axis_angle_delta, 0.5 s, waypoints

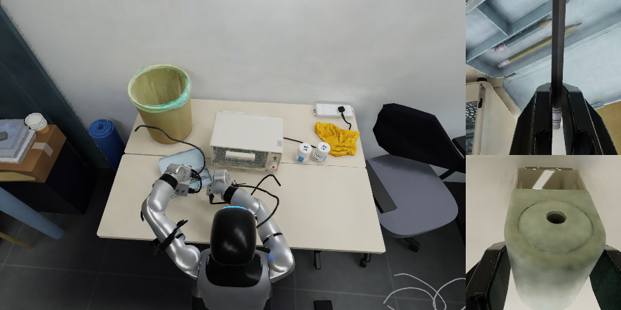R 296 3 58, -5 -30 -95, 100 -4 -4, 47. L 385 205 90, 49 8 -87, 10 98 15, 6. Camera -169 14 1106, 54 1 -84, 4 -100 2

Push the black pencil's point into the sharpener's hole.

right position: 0.5 -0.2 -0.3; rotation: -0.49 -0.86 -0.15 2.1; gripper: 7.6
left position: -3.9 2.4 -0.1; rotation: -0.65 0.01 0.76 43.3; gripper: 0.0
